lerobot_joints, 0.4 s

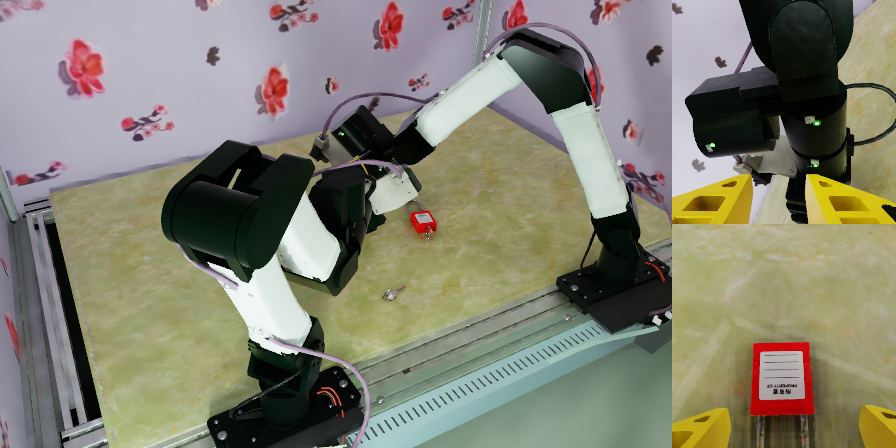R joints 46 120 74 2 15 13, 408 38 47, 66 30 -69, 42 -91 1, 63. L joints -55 69 9 59 -14 57, 231 59 188, 77 -63 -1, -36 -42 -83, 26. Camera -492 481 693, 72 -37 -58, -46 -89 0
{"right_j1.pos": 46.2, "right_j2.pos": 120.4, "right_j3.pos": 73.7, "right_j4.pos": 1.8, "right_j5.pos": 14.7, "right_j6.pos": 13.2, "right_grip.pos": 67, "left_j1.pos": -54.8, "left_j2.pos": 68.6, "left_j3.pos": 9.1, "left_j4.pos": 59.4, "left_j5.pos": -14.4, "left_j6.pos": 56.7, "left_grip.pos": 27}

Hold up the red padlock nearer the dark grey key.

{"right_j1.pos": 46.3, "right_j2.pos": 122.3, "right_j3.pos": 74.0, "right_j4.pos": 7.6, "right_j5.pos": 15.0, "right_j6.pos": 12.2, "right_grip.pos": 68, "left_j1.pos": -55.1, "left_j2.pos": 69.1, "left_j3.pos": 9.1, "left_j4.pos": 60.0, "left_j5.pos": -14.7, "left_j6.pos": 56.7, "left_grip.pos": 28}
